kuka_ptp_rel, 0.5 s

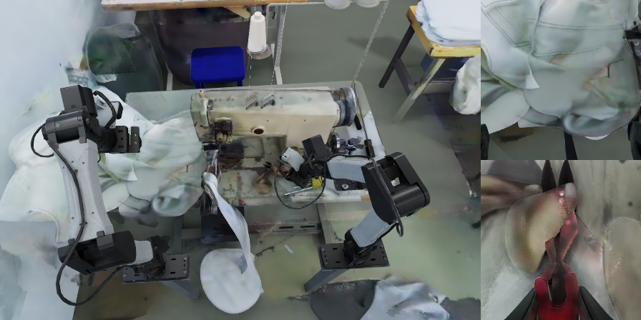R joints 19 92 38 -9 -19 -31, 294 -152 14, 31 44 -84, 82 -58 -1, 27. L joints 13 77 98 -84 7 12, 274 351 307, 46 -2 -89, -2 -100 1, 98. Camera -191 34 963, 51 -1 -86, -6 -100 -2

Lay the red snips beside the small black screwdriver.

R: PTP_REL {A1 -0.03, A2 -4.58, A3 3.82, A4 -6.89, A5 -0.09, A6 0.18}
R: GRIP(0.0)
